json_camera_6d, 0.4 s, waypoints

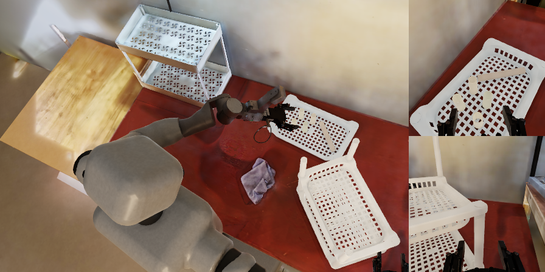R 524 340 980, 22 -85 48, 96 9 -27, 52. L 323 -66 1270, 93 10 36, 8 89 -45, 69. Camera 1240, -20 -43 -88
{"right": {"position": [0.524, 0.340, 0.980], "rotation": [-0.185, -0.514, -0.838, 0.959, 0.092, -0.268], "gripper": 0.052}, "left": {"position": [0.323, -0.066, 1.270], "rotation": [0.363, -0.448, -0.817, 0.083, 0.889, -0.451], "gripper": 0.069}}

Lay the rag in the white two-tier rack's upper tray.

{"right": {"position": [0.524, 0.340, 0.980], "rotation": [-0.185, -0.513, -0.838, 0.959, 0.094, -0.269], "gripper": 0.052}, "left": {"position": [0.332, -0.050, 1.227], "rotation": [0.252, -0.256, -0.933, -0.150, 0.942, -0.299], "gripper": 0.070}}
